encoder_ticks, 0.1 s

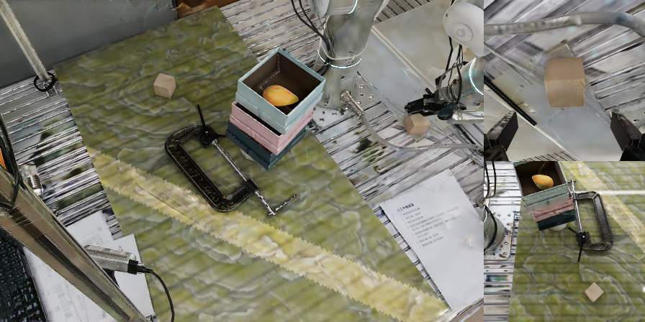R joints 70 -12 48 136 14 40 47, -138 247 85, -19 -32 -93, 87 -49 -1, 88. Camera 650 595 1007, -25 -43 -87, -87 48 1
2840,1916,2597,3592,2205,2507,2582,88

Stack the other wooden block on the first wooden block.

2849,1896,2593,3601,2195,2525,2589,88
